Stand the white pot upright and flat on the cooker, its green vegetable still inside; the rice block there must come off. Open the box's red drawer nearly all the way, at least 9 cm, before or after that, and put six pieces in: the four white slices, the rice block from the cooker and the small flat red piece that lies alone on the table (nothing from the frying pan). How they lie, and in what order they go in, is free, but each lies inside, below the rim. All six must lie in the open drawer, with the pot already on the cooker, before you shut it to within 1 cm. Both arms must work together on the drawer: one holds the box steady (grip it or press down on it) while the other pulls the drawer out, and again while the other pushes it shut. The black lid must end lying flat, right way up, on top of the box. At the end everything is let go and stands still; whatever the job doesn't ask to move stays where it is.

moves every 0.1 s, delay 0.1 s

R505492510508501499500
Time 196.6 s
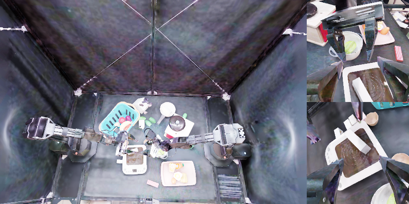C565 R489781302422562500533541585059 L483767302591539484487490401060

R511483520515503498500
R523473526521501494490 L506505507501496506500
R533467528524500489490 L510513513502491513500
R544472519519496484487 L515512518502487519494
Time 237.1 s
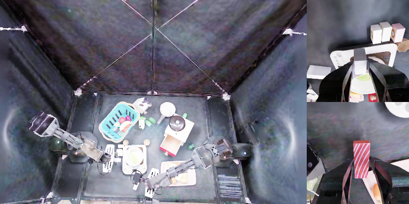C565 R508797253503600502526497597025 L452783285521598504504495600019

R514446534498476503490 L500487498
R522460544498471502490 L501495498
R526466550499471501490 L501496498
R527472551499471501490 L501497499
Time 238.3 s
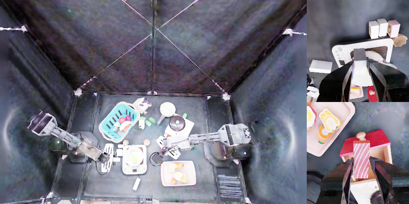C565 R532773300505600499425504566025 L451778285520598504504495600019

R521498535500481500490 L501498499
R513499520500490500490 L501498498
R507499508500496500490 L501497499
R503499502 L501498499
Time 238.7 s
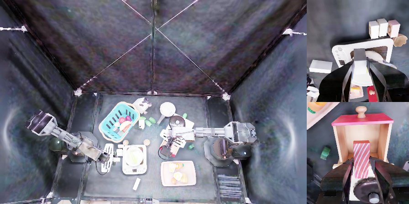C565 R537773310505600499413505549025 L451778285520598504504495600019

R503500501 L501498498
R503500500 L501497499
R503500500 L501498498
R504500500 L501498499
R503499501 L502498499
R502499500 L501498499
R503500500 L501498499
R502500501 L501498499
R502500500 L501497499
R502499500 L502498499
L501498498
L500498499
R502500500 L501498499
R502500500 L501498499
L502497498
L501498499
L501498499
L502497498
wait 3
L500498498
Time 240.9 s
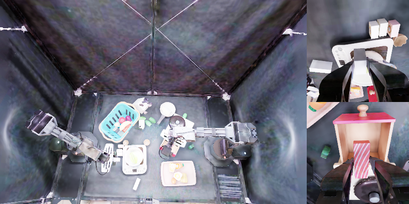C565 R538772310505600499413505549025 L451778285520598504504495600019

L501498499
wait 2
R498515499
R497531497499499500490
R495546495
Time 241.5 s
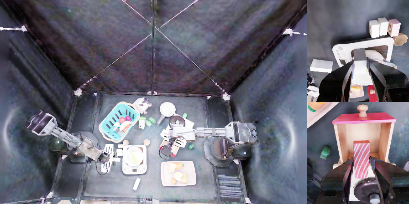C565 R538776310504600499413504549025 L452778284521598504504495600019

R494553495498499499490
R495546496
R498538497
R500530497
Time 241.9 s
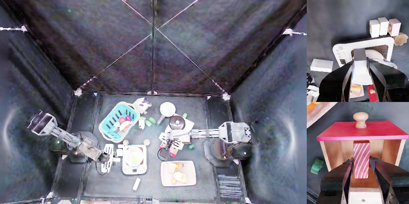C565 R536791310504600497413505548025 L452778284521598504504495600019

R500527498
R501519498500499499514
R501511498500499499507
R501506498500499499505
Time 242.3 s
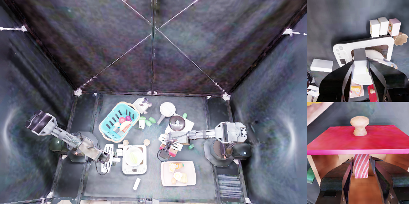C565 R536797310504600497413505548033 L452778284521598504504495600019

R501504498
R501505498
R501504499
R501505498
R501504498
R501504498
R499484498 L516498506499494500490
R498464498500499500500 L532493510499489499490
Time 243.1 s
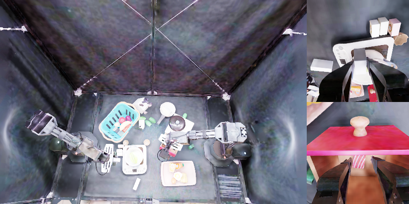C565 R537796309505600497413506548032 L453777284521598504503495600019

R497441489500500502500 L553488518497484498490
R497428480500501503500 L565486520496482497490
R502446459501511502500 L566488520495478495490
R507470442501521501500 L562491518494475494490
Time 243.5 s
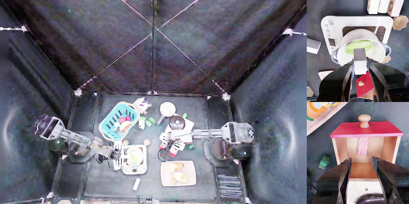C565 R538777304505600497416506554032 L473774290523597505483499598019

R509486427502525502505 L566494518494474493490
R511493421502526502505 L572495520494475492490
R512496418502525502505 L575496522494475492490
R512497419502525503500 L576494523494475492490
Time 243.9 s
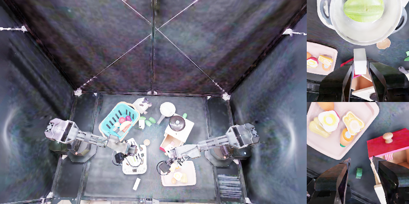C565 R542774281504600499437504578036 L493774295527596506457506590019

R508497431501520503500 L576493522494476492490
R505498443501516502500 L575492522495476492490
R500499466500509501500 L575491523495476492490
R497500483500503501500 L574489522494476492490
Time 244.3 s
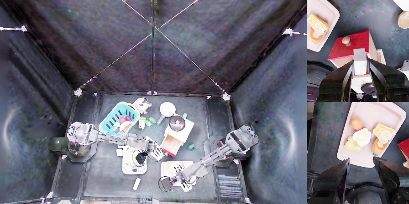C565 R546774258502600500460500591038 L524774302533594510431517570019

R496499494 L562488520495480493490
R495500497 L549487518496483493490
R496500497 L528488512498490495490
R496500496 L512488506499495496490
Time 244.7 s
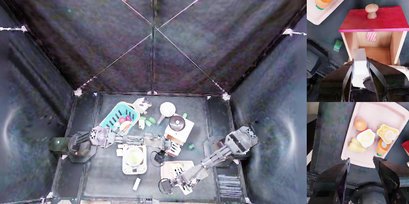C565 R546774257502600501460500592038 L540775307535593512420522556019

R496500497 L504487503499498497490
R496500497 L502486503499498497490
R496499497 L502486504499498497490
R496500497 L502486503499498497490
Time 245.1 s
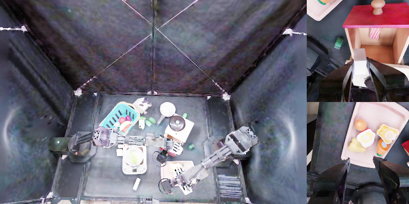C565 R546774257502600501460500592038 L542775307535593513419523554019

R496500496 L502487503499498497490
R496500496 L501486503499499497490
R496500497 L501487503499499497490
R496499497 L501487503499499497490
R495499497 L501488505499498497490
R496499497 L501486504499498497490
R496500497 L501488505499498497490
R495499497 L501488504499498497490
R496500497 L501488504499498497490
R496500497 L501488503499498497490
R496500497 L500488504
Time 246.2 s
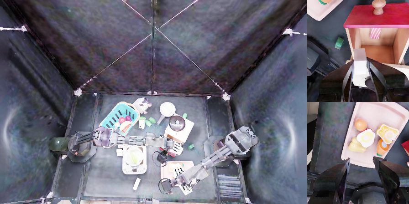C565 R546774257502600501460500592038 L543774307535593513419523554019

R495499497 L501488504500498497490
R496500497 L501486503499499497490
R496500497 L500487504
R496500497 L500488504
R496500497 L500488504
R496499497 L500488505499498498490
R496499496 L500487504499498497490
R496500497 L501488503
R496500497 L501487502500499497490
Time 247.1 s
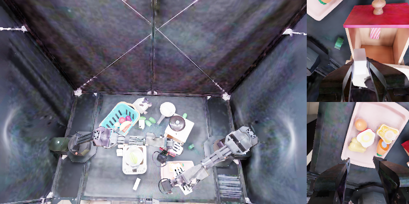C565 R546774257502600501460500592038 L543774307535593512419523554019

R496500497 L500487504
R496500497 L500488503
R496499497 L500488503
R496500497 L500488502
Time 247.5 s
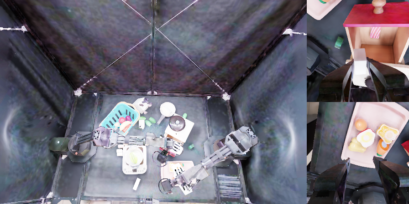C565 R546774257502600501460500592038 L543774307535593513419523554019

R495499497 L502501507499499494490
R495499497 L504515509499500491490
R480500496500494502500 L505519512499499489490
R464500495499488504500 L505516513498499490490
R444503494499482505500 L504514512499498493490
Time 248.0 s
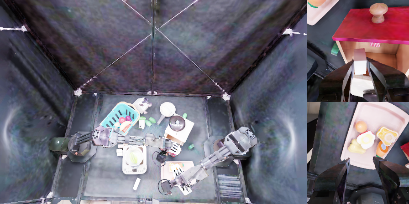C565 R542774256501600500453501588038 L544788309541591512422528555019

R430503495499478506500 L503512510499498496490
R423503493498476506500 L501505506499499497514
R422502493498476506500 L500500505499498498507
R424502493498476506500 L501492505499498498500
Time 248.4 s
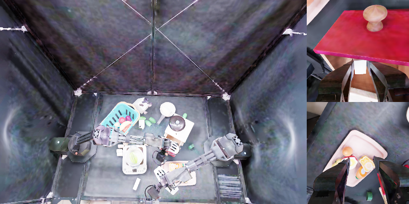C565 R518776255497600497429500570038 L544793311543590512422530555027

R425502493498475506500 L501492504
R426500493498475506500 L499471498499499497500
R430500494498475506500 L499446493499499496500
R449513492498484505500 L486428487500500495500
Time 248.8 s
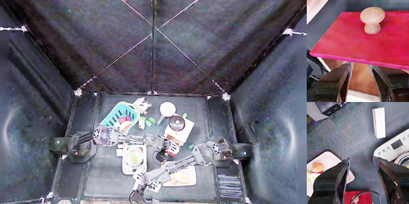C565 R495778253494600493412498547038 L543792311541590512421529555026

R466527493498493503500 L472421482501502495500
R482531492499497502500 L452444482507508498505
R490527493 L437468487513513501505
R494513494 L428482489515516501508
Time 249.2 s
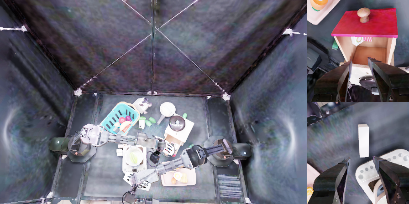C565 R484789252493599491408497538038 L529775306541590516426523563029

R497506495 L424489490515516501505
R499500496 L423492491514516501507
R499498496 L422495492514516502505
R500496496 L422497492514516502508
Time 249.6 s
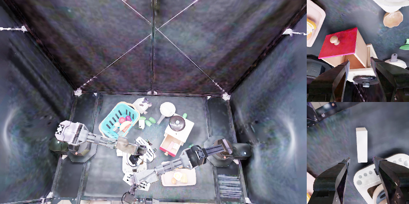C565 R484791252493599491408496538038 L502774303542588523440507579038

R500498496 L422497493515516502506
R500497495 L423499491515515502508
R500497496 L422501493515515503505
R500498496 L422503494515515503507
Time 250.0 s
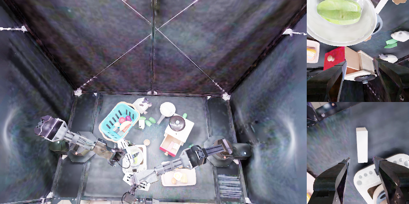C565 R484792252493599491408497538038 L475773300544584530457490590047

R500497496 L422503495515515503505
R499497496 L432516496513514503506
R500497496 L443531499512511503500
R500497495 L466549504509506503500
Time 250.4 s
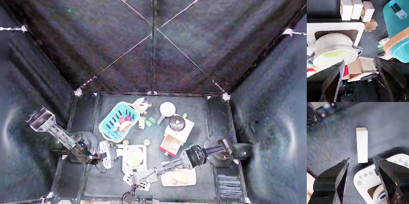C565 R484792252493599491408497538038 L451777297547581535473475593054

R499497496 L484559507506502502500
R500497495 L494553509503501502500
R499497495 L497542507
R499497496 L498524506
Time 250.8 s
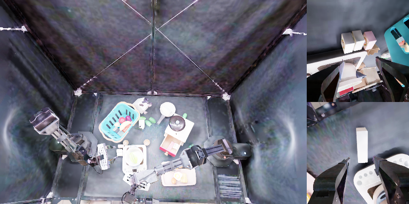C565 R484792252493599491408497538038 L447792299547580537475471593055

R499497497 L497512505
R499496496 L497505505
R499496495 L497504505
R499495496 L497503504
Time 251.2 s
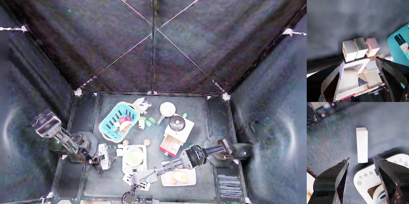C565 R484792252493599492408497538038 L447796299547580537476471593055

R499496495 L497503504
R499497496 L497503504
R499496496 L497503505
R500497496 L497504504
R499497497 L497504504
R499496496 L497503504
R499496495 L498502504
R499496496 L498503504
R499496495 L497503504
R500496496 L497503504
R499496496 L498503504
R499497496 L498502504
R499496496 L497503504
R499495495 L497503505
R499496495 L497503505
R499496496 L497503504
R499496497 L496503505
R498496496 L497503504
R498496496 L497503504
R499495496 L497503504
R495504493 L500512506500497499500
R493512491498499502500 L504521506498495498500
R492516489498499502500 L508525507499496499500
R491513490498499503500 L510524507
R493512491 L506515506
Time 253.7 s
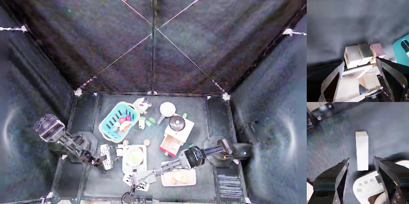C565 R483799251494599491408498538038 L450802300548579538471474592055

R493509491499499503500 L501508504
R495504491 L498507504500500502460
R497499491 L497507504500500502460
R497494492 L496505502499500502460
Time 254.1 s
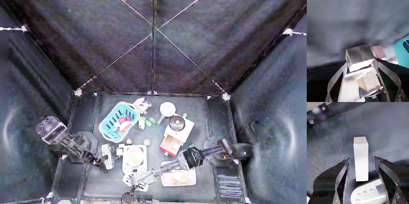C565 R482803251494599491408498538038 L451802300549578539471473592041

R497492492499499503500 L495504503499499502463
R497493493 L495504502499499502463
R498493492 L494505504500499502463
R498494494499500502462 L495504503
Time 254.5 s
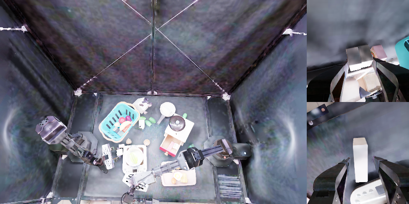C565 R481803251493599490408497538038 L451802300549579538471473592039

R498493493499499502462 L495505504
R498493493499499502476 L494505503
R499494493499499502481 L495504503
R498492493499499502481 L495505504
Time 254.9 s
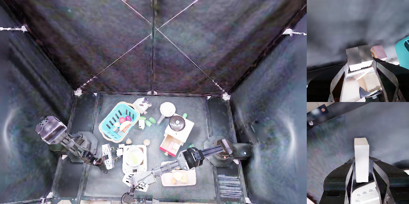C565 R481803250493599490408497538019 L451802300549579538471473592039

R499494493499499502481 L495505503
R498492493 L495505503
R498494493 L496504502
R499493494 L489489500499500501490
R499494494 L482473496499501501490
R499480494 L485452495
